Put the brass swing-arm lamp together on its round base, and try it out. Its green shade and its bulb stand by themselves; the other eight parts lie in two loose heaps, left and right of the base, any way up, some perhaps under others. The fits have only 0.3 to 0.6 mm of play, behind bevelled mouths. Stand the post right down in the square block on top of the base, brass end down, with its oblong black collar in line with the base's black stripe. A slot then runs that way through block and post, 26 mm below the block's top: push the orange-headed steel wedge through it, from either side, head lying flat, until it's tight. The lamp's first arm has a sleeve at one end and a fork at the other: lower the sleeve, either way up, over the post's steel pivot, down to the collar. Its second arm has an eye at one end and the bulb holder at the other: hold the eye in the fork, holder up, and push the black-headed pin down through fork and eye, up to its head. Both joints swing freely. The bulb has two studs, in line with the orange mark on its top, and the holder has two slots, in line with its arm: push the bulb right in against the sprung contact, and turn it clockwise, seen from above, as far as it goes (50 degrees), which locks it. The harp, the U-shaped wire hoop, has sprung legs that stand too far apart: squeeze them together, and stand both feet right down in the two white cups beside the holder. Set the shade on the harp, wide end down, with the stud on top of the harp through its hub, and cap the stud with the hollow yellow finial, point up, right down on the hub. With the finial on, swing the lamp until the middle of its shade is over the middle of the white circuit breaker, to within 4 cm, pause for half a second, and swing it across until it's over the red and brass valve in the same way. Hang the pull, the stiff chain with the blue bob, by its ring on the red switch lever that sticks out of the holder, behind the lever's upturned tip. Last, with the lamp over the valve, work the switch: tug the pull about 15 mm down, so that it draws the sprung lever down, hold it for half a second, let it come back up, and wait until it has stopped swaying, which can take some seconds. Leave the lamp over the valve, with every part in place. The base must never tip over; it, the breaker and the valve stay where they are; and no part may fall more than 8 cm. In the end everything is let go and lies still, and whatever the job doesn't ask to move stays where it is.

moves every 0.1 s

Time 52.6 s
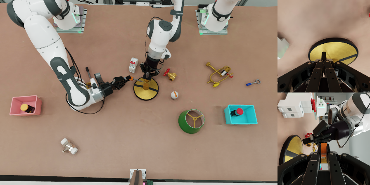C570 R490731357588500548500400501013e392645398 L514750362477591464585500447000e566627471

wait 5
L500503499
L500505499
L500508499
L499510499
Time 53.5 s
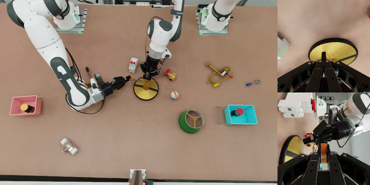C570 R490731357588500548500400501013e392645398 L514750363477591465585501447000e566626471

L499512498
L499513497
L500514495
L500514493
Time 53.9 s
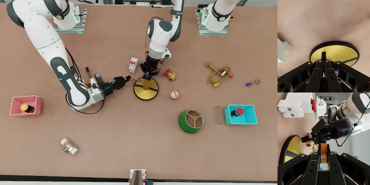C570 R490731357588500548500400501013e392645398 L514751364477591466585502447000e566627471

L500513492
L499511491
L498510492
L497510493
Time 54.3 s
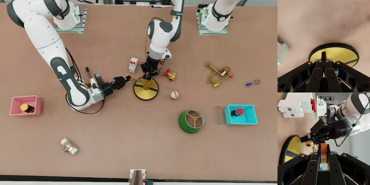C570 R490731357588500548500400501013e392645398 L515753364477591466585502447000e566627470

L497511494
L497512495498501499500
L496514498499501499500
L497519501501501498500
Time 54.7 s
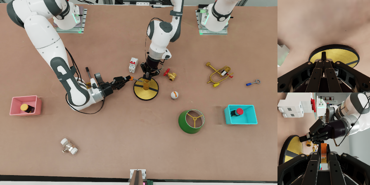C570 R490731356588500548500400501013e392645398 L515753364477591466585501447000e565627470

L497524505502501497500
L497530509503501497500
L498535513505501496500
L498541517506502496500
L498541517506502496500
L498541517506502496500e487525502
L498541517506502496500e487525502
L498541517506502496500
L498541517506502496500
L498541517506502496500
L498541517506502496500
L498541517506502496500
R502500500501499500490 L498541517506502496500
R505500500 L498541517506502496500
R505500500 L498541517506502496500
R504501501 L498541517506502496500
R503502501 L498541517506502496500
R502502501 L498541517506502496500
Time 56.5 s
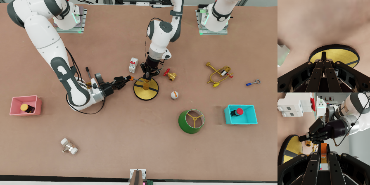C570 R491731356588500548500400501013e393645398 L515753364477591466585501447000e565627470

R502501501 L498541517506502496500
R502501500 L498541517506502496500
R502501500 L498541517506502496500
L498541517506502496500
L498541517506502496500
L498541517506502496500
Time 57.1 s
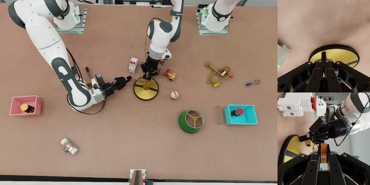C570 R492732356587500548500400500013e393646398 L515753364477591466585501447000e565627470

L498541517506502496500
R499499501 L498541517506502496500
R499499501 L498541517506502496500
R499499501 L498541517506502496500
R499499501 L498541517506502496500
L498541517506502496500
L498541517506502496500
L498541517506502496500
R501499500 L498541517506502496500
R503499499 L498541517506502496500
R504499499 L498541517506502496500
R506499498 L498541517506502496500
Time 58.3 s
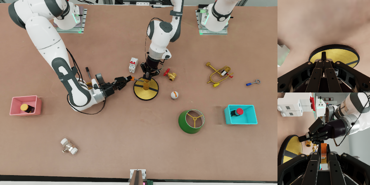C570 R492731356587500549500400500013e393646398 L515753364477591466585501447000e565627470

R507500498 L498541517506502496500
R507501498 L498541517506502496500
R508502498 L498541517506502496500
R510502497 L498541517506502496500
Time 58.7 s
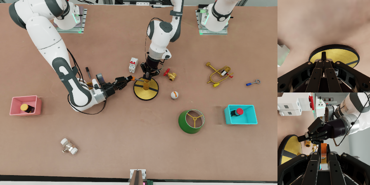C570 R493731356587500549500400499013e393647398 L515753364477591466585501447000e565627470

R509502497 L498541517506502496500
R508502497 L498541517506502496500
R506502497 L498541517506502496500
R505502498 L498541517506502496500
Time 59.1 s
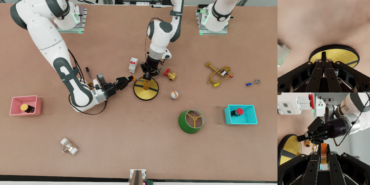C570 R494731356587500550500400500013e394647398 L515753364477591466585501447000e565627470

R504502498 L498541517506502496500
R504502499 L498541517506502496500
R502501499 L498541517506502496500
L498541517506502496500
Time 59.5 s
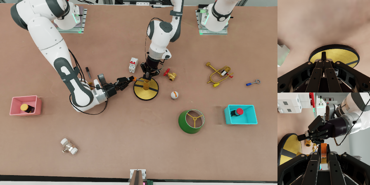C570 R495731356587500549500400500013e394648398 L515753364477591466585501447000e565627470

L498541517506502496500
L498541517506502496500
R504500498 L498541517506502496500
R508500497 L498541517506502496500
R512500496 L498541517506502496500
R514499495 L498541517506502496500
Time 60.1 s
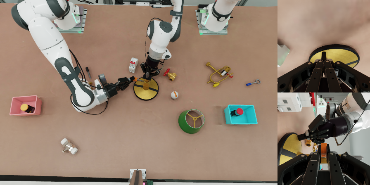C570 R497732355587501549501400500013e395649398 L515753364477591466585501447000e565627470

R516499495 L498541517506502496500
R516499495 L498541517506502496500
R516498495 L498541517506502496500
R515498495 L498541517506502496500
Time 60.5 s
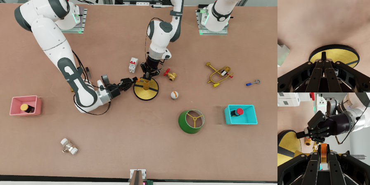C570 R500732355587501550501400500013e397650398 L515753364477591466585501447000e565627470

R515498494 L498541517506502496500
R517499494 L498541517506502496500
R517498494 L498541517506502496500
R516498494 L498541517506502496500
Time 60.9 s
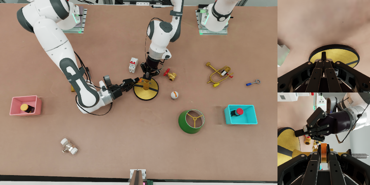C570 R503732354587501550501400500013e398652398 L515753364477591466585501447000e565627470

R515497495 L498541517506502496500
R514497495500502498490 L498541517506502496500
R514496495500502498490 L498541517506502496500
R516495495500503498490 L498541517506502496500
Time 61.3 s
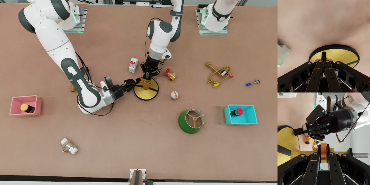C570 R504732353587501550501400500013e398653398 L515753364477591466585501447000e565627470

R516495495500503500490 L498541517506502496500
R516495495501503502490 L498541517506502496500
R516495495501503502490 L498541517506502496500
R516495495500503502490 L498541517506502496500
R516496495499503498490 L498541517506502496500
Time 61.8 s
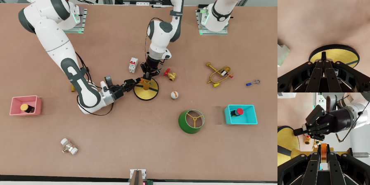C570 R504732353587501550501400499013e398653398 L515753364477591466585501447000e565627470

R515496495497503494490 L498541517506502496500
R515496495497503494490 L498541517506502496500
R515496495498503494490 L498541517506502496500
R515496495499503496490 L498541517506502496500
R515495495500503499490 L498541517506502496500
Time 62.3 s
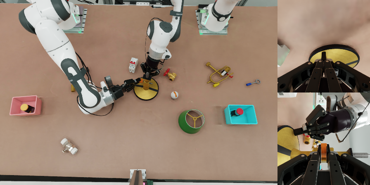C570 R504732353587500550500400500013e398654398 L515753364477591466585501447000e565627470

R515495495500503499490 L498541517506502496500
R515495495500503499490 L498541517506502496500
R515495495500503499490 L498541517506502496500
R515495495500503499490 L498541517506502496500
R515495495500503499490 L498541517506502496500
R515495495500503499490 L498541517506502496500
R515495495500503499490 L498541517506502496500
R515495495500503499490 L498541517506502496500
R508497498500501500490 L499531513504501497500
R500499500500499500490 L499521509503501498500
L500511505501501499500
L500501501500500500500
R500499500500499500514
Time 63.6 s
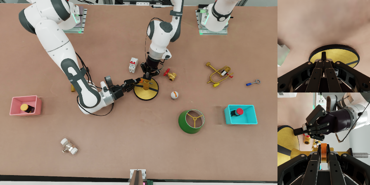C570 R504732353587500550500400500013e398654398 L515753364477591466585502447000e565627470

R500499500500499500514
R500499500500499500514
R500500501499499500506
hold
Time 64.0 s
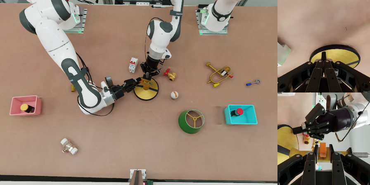C570 R505731353586500550500400500026e399654398 L514753365476591467585502447000e565627471

R497501501 L502502499
R497501501 L502502499
R497501501 L501502499
R497501501
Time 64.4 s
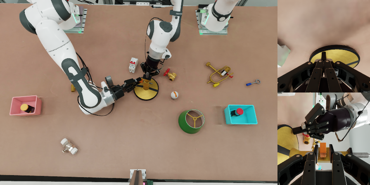C570 R505731353586500550500400500026e399654398 L515753365477591466585501447000e565628472

R497501501
R497500501
R497500500 L502493502
R498500500 L504486505
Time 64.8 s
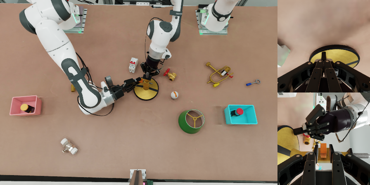C570 R505732353586501551501400500026e399654398 L515753365477591466585501447000e565628472

L509472510500501499500
L513460517501503499500
R494500497 L532450524503511496514
R488500493 L550443530505519494506e555429510
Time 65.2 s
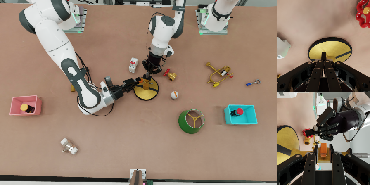C570 R503732353586501551501400501026e398654397 L520741365479590463580494441013e571620477

R475500487498500500500 L570447531508527492512e569419498
R464500481497501501500 L582454533509532491500
R447499479487500505500 L588468533510535492513
R433498479478499509500 L588478534511537493507
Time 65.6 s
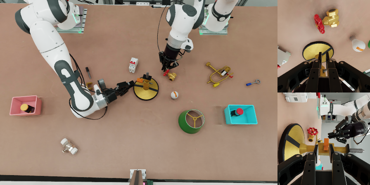C570 R492734347586506551503400507026e394652397 L543727366481593470561487422016e585605478

R427492485470497512500 L579488533511536495514
R426485493467496515500 L570495532511535496507e578456475
R430483502465495516500 L567502529510536497514e561470483
R433483510465494517500 L569505525508538496507
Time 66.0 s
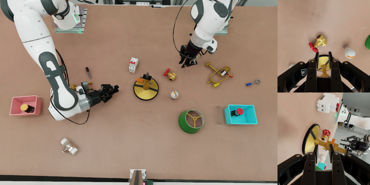C570 R470733341580533549513409540026e389639400 L566722371477596485531493405030e606592473

R437486516465492518506 L575506519506540495507
R438489519466491518506 L580507515505542494500
R441492521466489519507 L582510513504542494500
R443493522467487519500 L583513512504543495500
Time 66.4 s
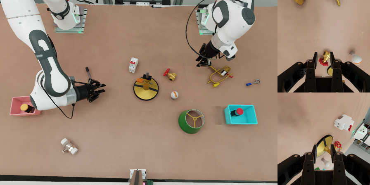C570 R451731341566563541521432570033e388620409 L590722373476597498491495401034e613589471

R445494522468485519500 L581519512504543496500
R446494522470484519500 L580524511505543498500
R448496522471483519500 L573531511506540500500
R449497522472482520500 L566537511507538503500
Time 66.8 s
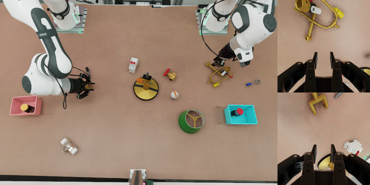C570 R436732343545585529517461590034e389607421 L614725375481598508452498412034e619588465

R450500523474480521500 L550542511507532504500
R451502523475479521500 L536544509507527505500
R453508523477478521500 L518542505505520504500
R454513522478478521500 L505540503503514504500
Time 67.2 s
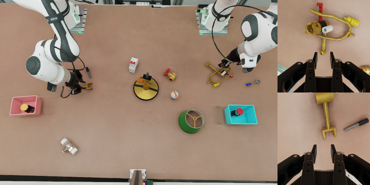C570 R421735345517598513500486599034e389600430 L627735379482597518433501425034e631587453

R461520520483482518500 L496535501501509503500
R469524519486485515500 L494531501500507502500
R479524515491491509500 L495526501500505501500
R487523512494496505500 L496523502500504500500
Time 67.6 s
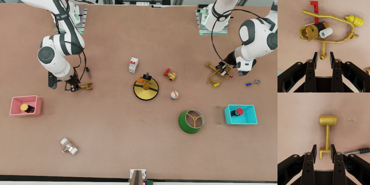C570 R412743349501600503485498599034e391599433 L626742379480596519430500429034e639589445

R493521507496499502500 L497518502
R495520504 L497514502
R497519502 L497511502
R498517503 L498509502
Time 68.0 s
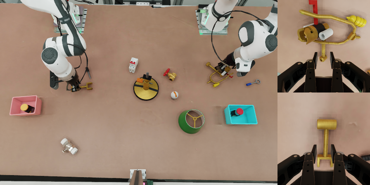C570 R411748349499600501484499599034e392600431 L626744380480596520430500429034e642590443

R499511503 L498508501
R501506502 L497508502
R501502502 L496506501
R502499502 L497504501
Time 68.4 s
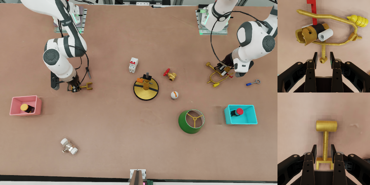C570 R410751350498600501484499599034e393602429 L625746380481596520428500430034e643591441

R502499502
R502499502 L502499500
R501499503 L503498500
R501500504 L502498500
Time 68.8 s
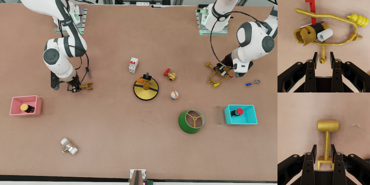C570 R410751349499600500484500599034e393602429 L625747380481596520428500430034e644591441

R501499505 L502498500
R502498504 L501498500
R502497503 L501498500
R501497501 L501498500
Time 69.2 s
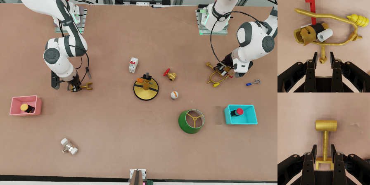C570 R411751350499600500484500599034e393601430 L625747380481596520428500430034e644591441

R500496501 L501498500
R500496501 L501498500
R499497501 L501498500
R499497501 L501498500
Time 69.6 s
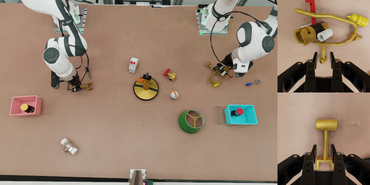C570 R411751350500600499485501599034e393601430 L625747380481596520428500430034e644591441

R499499501 L501498500
hold
hold
hold
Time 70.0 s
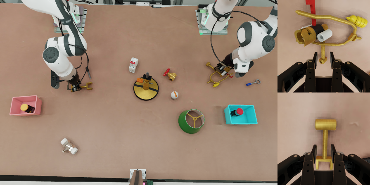C570 R411750350500600499484501599034e393601430 L625746380481596519428500430034e644591441

hold
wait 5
L499503501
L498506501
L498509502
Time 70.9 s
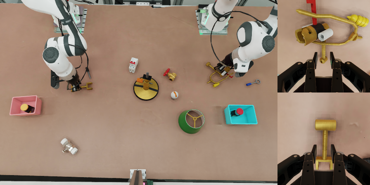C570 R411750350500600499485501599034e392601430 L625746380482596520428501431034e644591441

L497509502
L497512501
L496514500
L495516499
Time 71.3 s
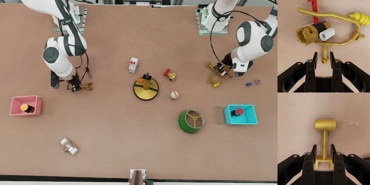C570 R411751350500600500485500599034e392601430 L625747381483596520427501432034e644591441

L495515499
L494517499500497502500
L494517499500497502500
L494518499500497502500
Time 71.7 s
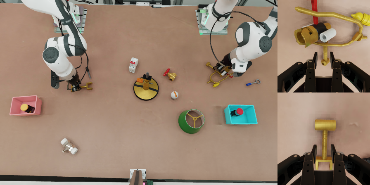C570 R411751350500600500485500599034e392601430 L625749382483596520427501432034e645592439

L493519499500497502500
L492519499
L493517499
L493517499
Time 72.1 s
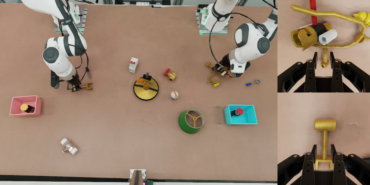C570 R411751350500600500485500599034e392601430 L625752382482596520427501431034e648593437

L494516499
L494516499
L494515499
L494515499
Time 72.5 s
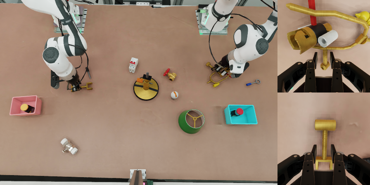C570 R411751350500600500485500599034e392601430 L624754382482596520427501431034e649594435

L495514499
L495514499
L495514499
L495514498
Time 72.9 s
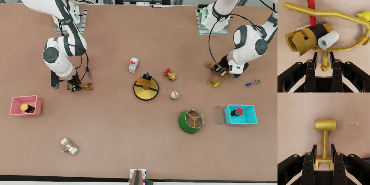C570 R411750350500600499485500599034e392601430 L624755383482596520427501431034e650595434

L495514498
L495514498
L495515498
L495515498
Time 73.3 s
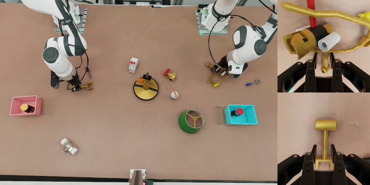C570 R411750350500600500485500599034e393601430 L624756383482596520427501431034e650595433

L495515498
L495513497
L495512497
L500500500500500500500
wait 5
R500504500 L498498498500498501500
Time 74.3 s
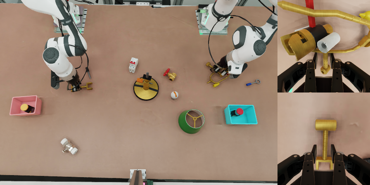C570 R411751350500600500484500599034e393601430 L624757383482596520427501432034e651596432

R500508500 L495496496500497501500
R500512500 L496496496500497501500
R500514499 L496497497501497501500
R501513498 L497498498501497501500
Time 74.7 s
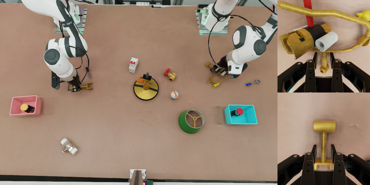C570 R410753351499600501484499599034e393602429 L624756382482596520427500432034e651595433

R502512497 L497500498501497501500
R503510497 L497500498500497501500
R503508498 L497500498500497501500
R504505498 L497500498500497501466
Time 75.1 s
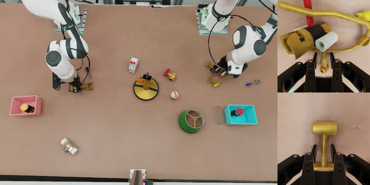C570 R410756351498600501484499599034e394604427 L624756382482596520427500432033e651595433

R504503498 L497500498500497501466
R504501498 L497500498500497501467
R504501498 L497500498500498501484
R503500498 L497500498500498501487
